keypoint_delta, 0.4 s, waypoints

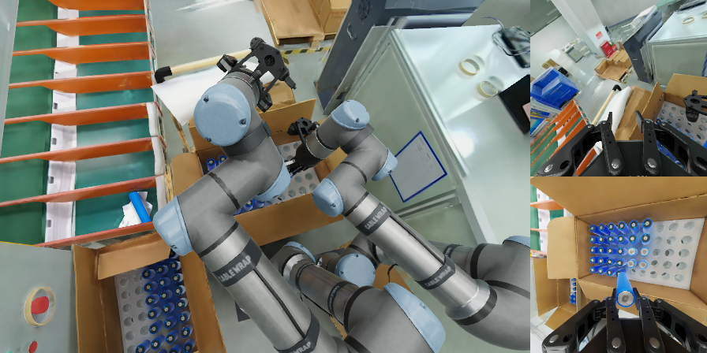R 158 754 295, -32 94 -13, 87 34 35, 36. L 21 482 434, 15 61 78, 76 43 -49, 50. Camera 1083, 11 93 35, 99 -11 0

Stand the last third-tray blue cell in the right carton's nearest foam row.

R511523485535516523475490495 L500500500497498502503502498
